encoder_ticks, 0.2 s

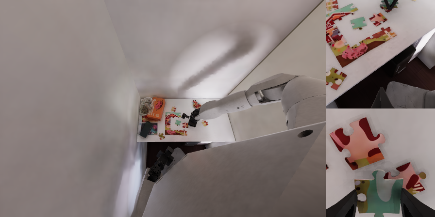R joints -22 -64 86 91 -72 -36 -14, 259 -381 49, -2 1 -100, 46 -89 -2, 47. L joints -17 34 -49 -109 -7 18 21, 201 -66 181, 20 -75 -63, -97 -25 -1, 0. Torso joints -36. Base. Head -38 65. Camera 183 7 983, 34 -27 -90, -62 -79 0
1792,1318,3021,3084,1232,1640,1889,47,1856,2436,1491,809,1973,2258,2289,0,-36,0,0,2048,1613,2786

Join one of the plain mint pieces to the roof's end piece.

1761,1326,3021,3064,1263,1622,1926,42,1856,2436,1491,809,1973,2258,2289,0,-36,0,0,2048,1613,2785
